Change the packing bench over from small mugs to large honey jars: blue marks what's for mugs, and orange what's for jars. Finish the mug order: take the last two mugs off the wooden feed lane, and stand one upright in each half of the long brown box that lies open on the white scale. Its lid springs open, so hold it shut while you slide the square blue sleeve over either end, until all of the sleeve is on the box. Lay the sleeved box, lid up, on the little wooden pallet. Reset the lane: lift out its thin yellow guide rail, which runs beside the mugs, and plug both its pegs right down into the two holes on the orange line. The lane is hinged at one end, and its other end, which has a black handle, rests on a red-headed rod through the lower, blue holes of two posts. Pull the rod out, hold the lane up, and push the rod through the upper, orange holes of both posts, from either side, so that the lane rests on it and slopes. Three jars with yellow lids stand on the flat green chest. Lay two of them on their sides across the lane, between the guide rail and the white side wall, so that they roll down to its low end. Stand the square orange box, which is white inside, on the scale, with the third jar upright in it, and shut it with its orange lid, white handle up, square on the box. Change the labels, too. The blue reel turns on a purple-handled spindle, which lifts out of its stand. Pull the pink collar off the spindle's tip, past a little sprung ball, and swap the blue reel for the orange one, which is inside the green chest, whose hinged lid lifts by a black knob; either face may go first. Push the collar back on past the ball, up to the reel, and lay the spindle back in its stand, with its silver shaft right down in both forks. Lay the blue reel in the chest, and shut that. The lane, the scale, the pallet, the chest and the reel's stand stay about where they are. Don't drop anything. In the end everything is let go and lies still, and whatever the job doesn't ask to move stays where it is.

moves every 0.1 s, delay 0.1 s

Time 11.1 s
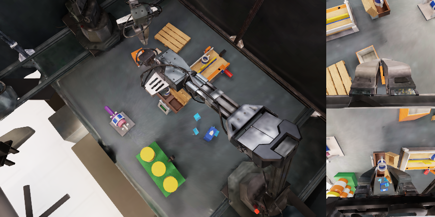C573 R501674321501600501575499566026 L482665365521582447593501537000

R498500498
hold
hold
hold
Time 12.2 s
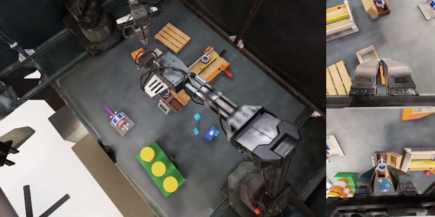C573 R501675320501600501575499566026 L482665365521582447593501537000

R500506500
R500508500
R501509500
R500507500
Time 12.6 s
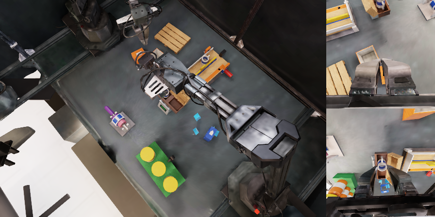C573 R501677320501600501575499566026 L482665365521582447593501537000

R500506500
R500509499
R500507500
R500505500
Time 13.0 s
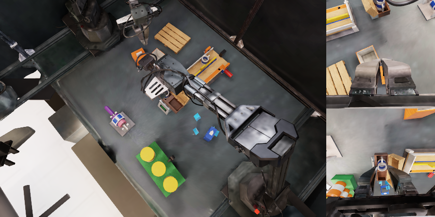C573 R501680320501600501575499566026 L482665365521582447593501537000

hold
hold
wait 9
R500500500500500500514
R501501500500499500507
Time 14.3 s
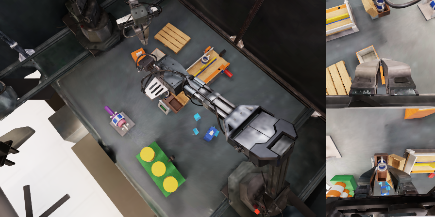C573 R501680320501600501575499566027 L482665365521582447593501538000

hold
R499497501
hold
R500498501
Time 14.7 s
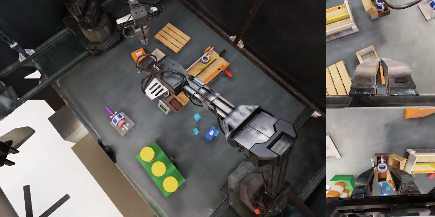C573 R501681320501600501575499566033 L482665365521582447593501538000

hold
R500480501
R500461500
R504446508500495501500
R509439514501489502500
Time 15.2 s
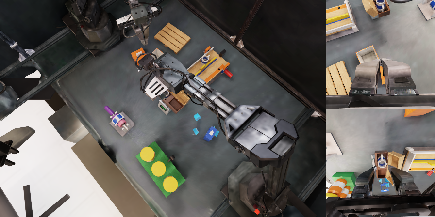C573 R501675319503600499573499568033 L482665365521582447593501538000

R524455528500476502500
R540471542499465501500
R550484549499460501500
R552494551498458501500
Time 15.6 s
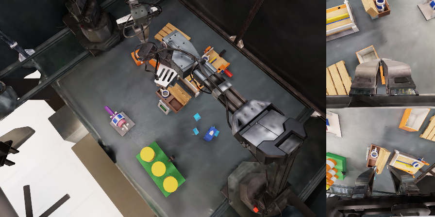C573 R509662327502600498543501590033 L482665365521582447593501538000

R551497550499456502500
R551498549499456502500
R551498548501456503500
R551498548501456503500
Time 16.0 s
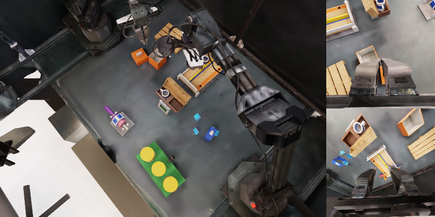C573 R526662344502600497483504599033 L482665365521582447593501538000

R546508543502462503500
R539517536502468502500
R526528524502480502500
R515534515502490501500
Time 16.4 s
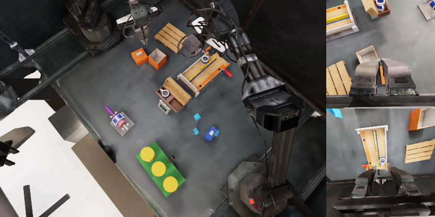C573 R541666357501600498439502579033 L482665365521582447593501538000

R506529506501497501500
R504523502
R503512500
R503507499
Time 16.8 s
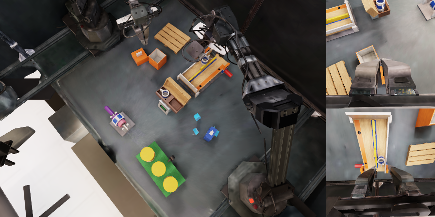C573 R543676360500600500434500575033 L482665365521582447593501538000

R504501500
R504502499
R504501500
R504501500
R503500500
R504500501
R503500501
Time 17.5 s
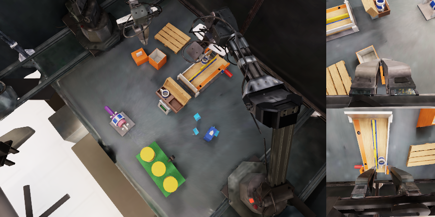C573 R543677360500600500434500575033 L481665365521582447593501537000

hold
hold
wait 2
R499508500500500500506
R499515500500500500506
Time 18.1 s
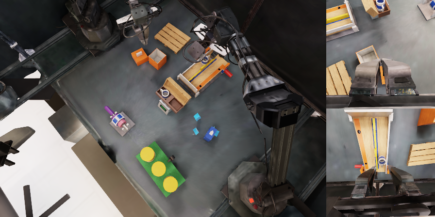C573 R544677360500600500435500576034 L482665365521582447593501537000

R499520500
R499521499
R500513500
R500506500
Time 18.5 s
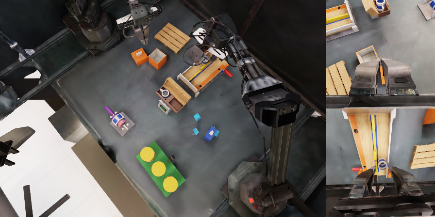C573 R544683360500600500435500576038 L482665365521582447593501537000

hold
R499502499
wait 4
R500500500500500500462
R500499500500500500462
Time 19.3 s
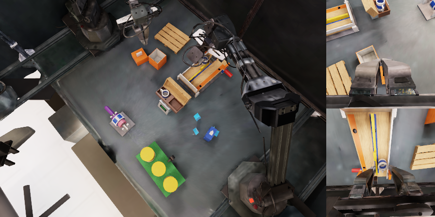C573 R544684360500600500435500576033 L482665365521582447593501537000

R500500500500500500474
R499499500500500500474
R499500500500500500474
R498495502
R498491503
R499473505
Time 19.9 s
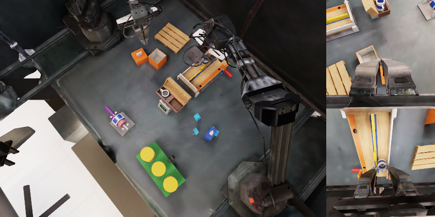C573 R544684360500600499435501576026 L482665365521582447593501537000

R498458504
R499447503
R499440503
R494438495502507500490
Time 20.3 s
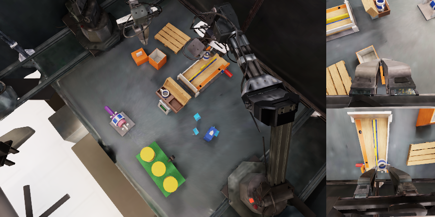C573 R543672360500600498435502576026 L482665365521582447593501537000

R490438487502513500490
R478452469503528500490
R464463453504540500490
R455478440503546500490
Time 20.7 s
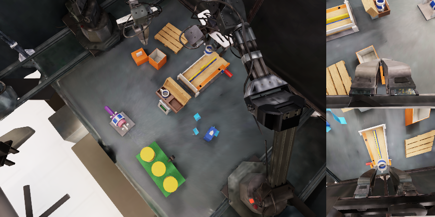C573 R541657353501600497458503591026 L482665365521582447593501537000

R453487437503547500490
R456491438502548500490
R459493438502549500490
R459497439502548501490
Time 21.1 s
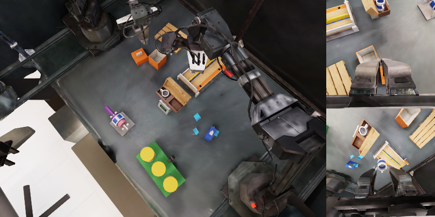C573 R525654332501600498521501598026 L482665365521582447593501537000

R460499440502547501490
R468513453502536501490
R476526466502525501490
R487534482501512501490
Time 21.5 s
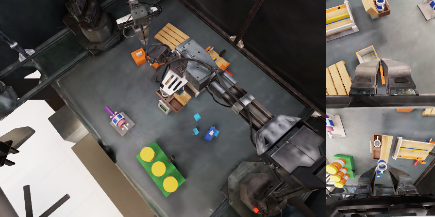C573 R512658313500600499569500572026 L482665365521582447593501537000

R495536493501505500490
R498531498
R498529500
R498522500
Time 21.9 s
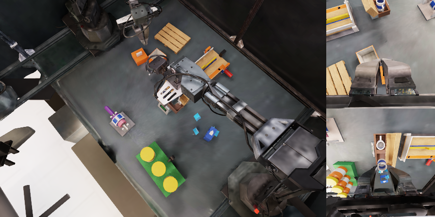C573 R510669310500600500575500566026 L482665365521582447593501537000

R498517499
R498510499
R499505499
R498503499
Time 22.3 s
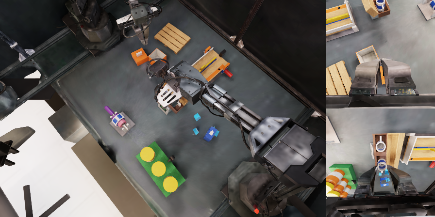C573 R510673310500600500575500566026 L482665365521582447593501537000

R498502499
R498502499
R498501500
R498501498
R499502499
hold
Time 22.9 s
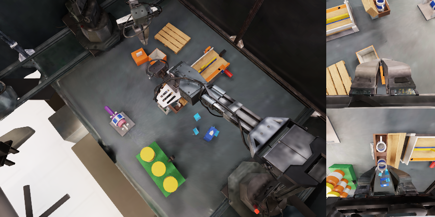C573 R510674310500600500575500567026 L482665365521582447593501537000

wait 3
R500501500
R501502499
R501502499500499500490
R501502500
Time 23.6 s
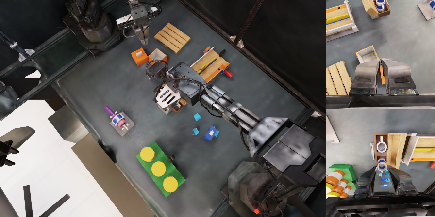C573 R510674310500600500575500567026 L482665365521582447593501537000

R500502500
R500501501
R500504501
R500506500
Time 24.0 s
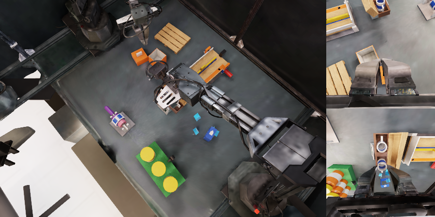C573 R510675310500600500575500567026 L482665365521582447593501537000

R500508500
R500508500
R501507501
R501506501
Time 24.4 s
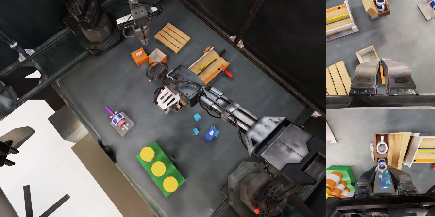C573 R510678310500600500574500567026 L482665365521582447593501537000

R500507501
R501506500
R501504501
hold
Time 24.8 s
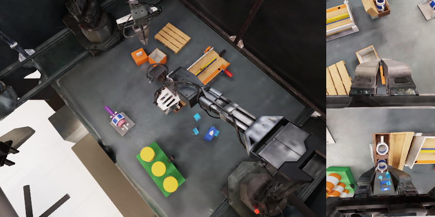C573 R510680310500600500574500567026 L482665365521582447593501537000

hold
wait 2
R501500501500499500514
R500499501500499501506
hold
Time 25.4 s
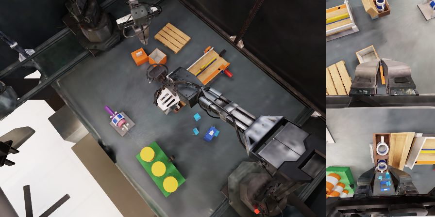C573 R510680310500600500574500567031 L482665365521582447593501537000

hold
hold
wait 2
R501483500
R501464500
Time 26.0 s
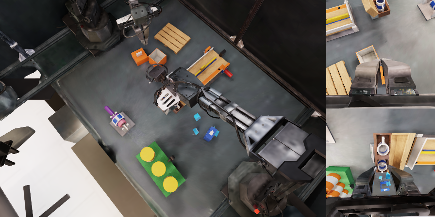C573 R510680309500600500573500568032 L482665365521582447593501537000

R504449499
R507443497502498504500
R523457483501494509500
R538472472501492512500
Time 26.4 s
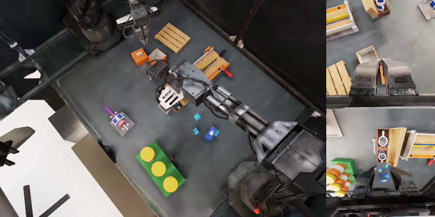C573 R513667306499600499571502570032 L482665365521582447593501537000

R549487464503493514500 L512501488497504502500
R552495460505494516500 L523505476494508504500
R551498459510496516500 L530506467492511504500
R551500459514499516500 L531506464491511503500
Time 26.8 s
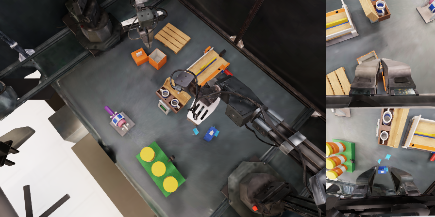C573 R529662293481598503561510578032 L486666360515581443595504532000

R545510463517501515500 L532504463490511501500
R540520468518503513500 L533504463489510500500
R526532479512504508500 L531504463489509498500
R515538489507504504500 L533503463489508497500
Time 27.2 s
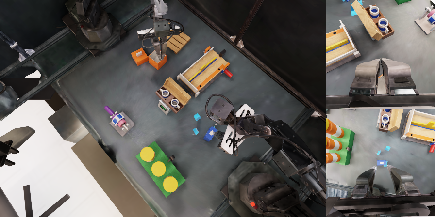C573 R545665280465591523559502581032 L498669348506574433598509519000

R506541495502503502500 L532502462488508496500
R503541498 L532502463488508494500
R502533499497502500500 L532501463488507493500
R502525499497502500500 L532501462488506492500
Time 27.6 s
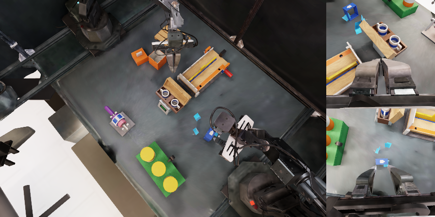C573 R547677278463588529559499581032 L510672336503564423600505509000

R502515499497502500500 L520498474492504495500
R501509499 L508495486496502498500
R501506499498502500500 L501493494
R501505499 L499493497
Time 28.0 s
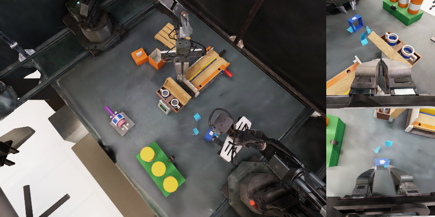C573 R547681278462588529560500580032 L516674329503558419600501505000

R501505499 L499493496
R501505498 L499493496
R501504499 L499494496
R501503499 L500495498
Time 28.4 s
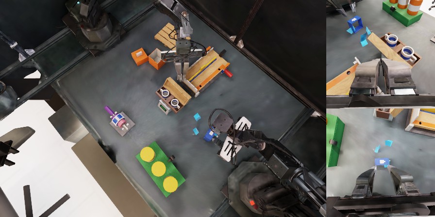C573 R547682278463588528561500580032 L516673328503558418600501504000

L500496500
L500496500
L500497500
L500498500
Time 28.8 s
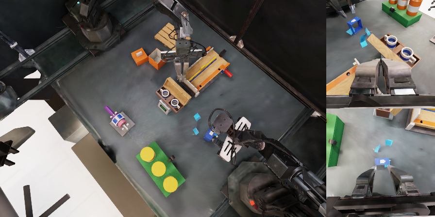C573 R547682278463589528561501579032 L516673328502557418600501504000

hold
hold
hold
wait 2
R500500500500500500535 L499504500
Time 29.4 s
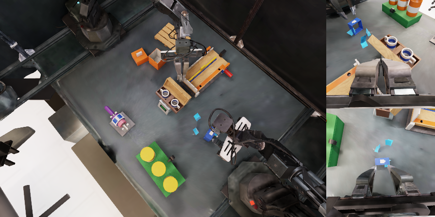C573 R547682278463589528561501579032 L516672328503557418600501504000

R500500500499500500535 L499508499
R500500500500500500521 L498511499
L496515499
R497506502 L495520500
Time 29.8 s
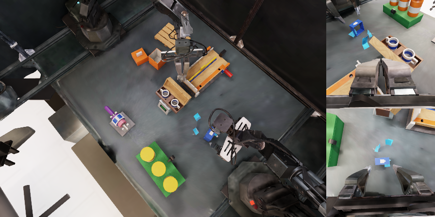C573 R547682278463589527561501579066 L517672327504557418600498504000

R496513504 L495521500
R495518504 L494522500
R493520503 L494522499
R493520502 L494518500
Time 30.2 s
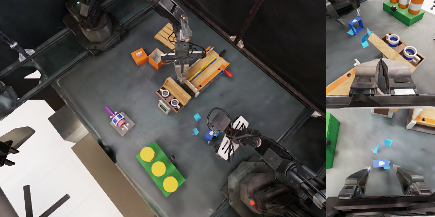C573 R546687280463588528561500579066 L516675327505556418600498504000

R493520502 L494515501
R495513501 L495512501
R497506499 L495512502
R498501498 L495511501
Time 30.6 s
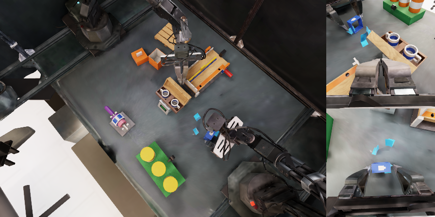C573 R544692282463588528561501579066 L516677326505556418600498504000

R498500498 L495510501
R498500498 L497508502
R498499498 L498505501
R499500498 L498503501
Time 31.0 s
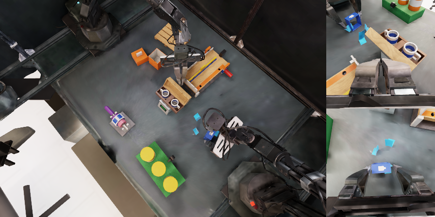C573 R544693282463588528562501579066 L515679327503557418600500504000

R499500498
hold
hold
hold
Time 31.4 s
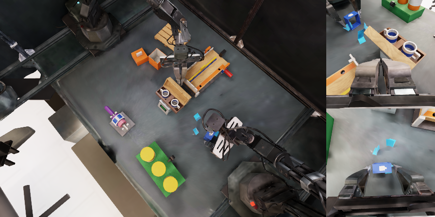C573 R544693281463588528561501579066 L515679327503557418600500504000

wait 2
R500500500499500499460
R500500500499500499460
R499500501500500500460
R499499502501500500460
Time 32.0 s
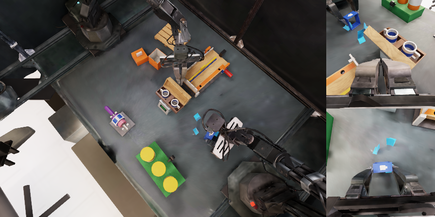C573 R544693281463589527561501579048 L515679327503557418600500504000

R499500502500500500460
R500500501500500500460
R500490501 L496495496
R500480502 L490490491
